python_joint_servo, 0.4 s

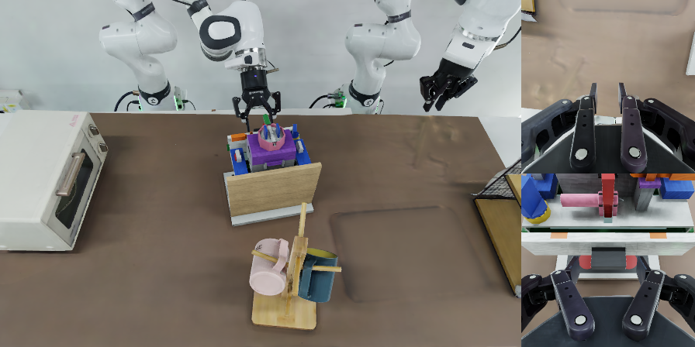R joints 8 -20 43 -146 -51 158 88, 361 -10 178, 69 13 -71, 19 -98 0, 68. L joints -19 -28 11 -124 5 97 -10, 410 430 316, 0 0 -100, 11 -99 0, 28. Camera 1031 -35 884, -58 3 -81, 1 100 2
right.servo_j([0.142, -0.355, 0.749, -2.550, -0.895, 2.759, 1.543])
right.gripper.move(0.068)
left.servo_j([-0.335, -0.494, 0.192, -2.166, 0.086, 1.698, -0.181])
left.gripper.move(0.028)

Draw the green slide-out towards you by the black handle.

right.servo_j([0.142, -0.351, 0.750, -2.548, -0.896, 2.759, 1.543])
right.gripper.move(0.064)
